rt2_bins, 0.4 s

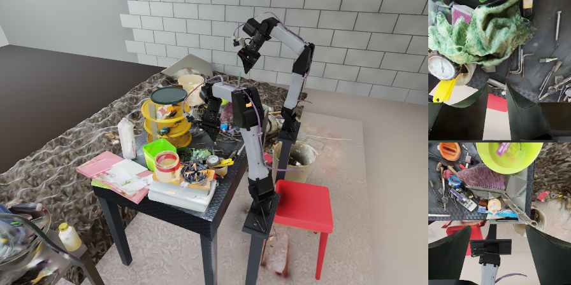R 275 -352 316, 50 -1 -87, 0 -100 1, 87. L 304 75 120, 21 16 -96, 39 -92 -7, 26. Camera -94 985 807, 32 -74 -58, -92 -39 -1

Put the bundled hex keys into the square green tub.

0 128 128 128 128 128 128 0 131 110 83 118 148 138 179
